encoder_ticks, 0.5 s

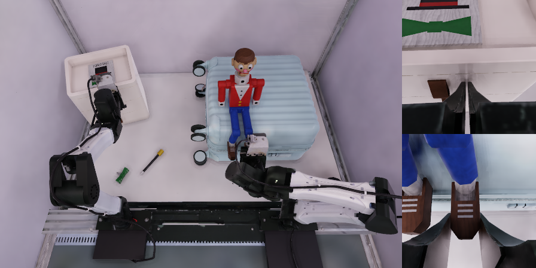R joints 72 53 39 -40 63 49, 191 -162 187, 93 -2 -36, -1 -100 4, 31. L joints 2 84 48 23 -15 -2, 448 363 217, 94 28 -21, 29 -96 -1, 0. Camera -198 -24 971, 52 4 -85, 1 -100 -4
2869,2654,2489,1589,2766,2605,31,2072,3002,2594,2311,1883,2021,0

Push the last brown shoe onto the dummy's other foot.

2833,2646,2479,1662,2731,2543,0,2072,3002,2594,2311,1883,2021,0
